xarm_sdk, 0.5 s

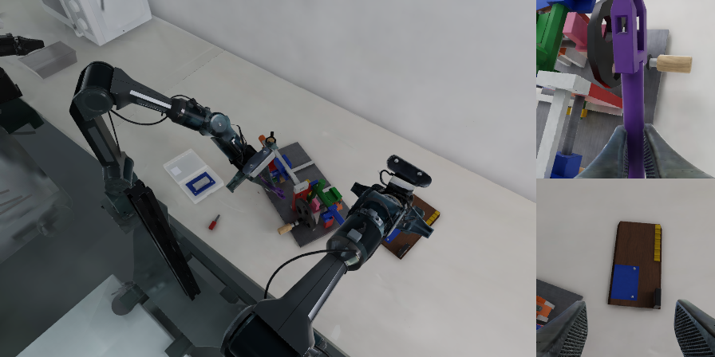R 311 -300 272, 68 -1 -74, 1 -100 2, 59. L 248 1 132, 20 -61 -77, -94 9 -32, 11. Camera -153 -356 907, 44 39 -81, 67 -75 0
right.set_servo_cartesian([311.2, -299.9, 271.6, 178.3, -42.5, 1.9])
right.set_gripper_position(503)
left.set_servo_cartesian([247.9, 0.8, 132.2, -157.4, -33.7, -108.8])
left.set_gripper_position(98)

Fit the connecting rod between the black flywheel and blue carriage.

right.set_servo_cartesian([311.3, -299.8, 271.5, 178.3, -42.5, 1.9])
right.set_gripper_position(511)
left.set_servo_cartesian([256.7, -5.8, 129.6, -158.1, -33.5, -108.8])
left.set_gripper_position(0)
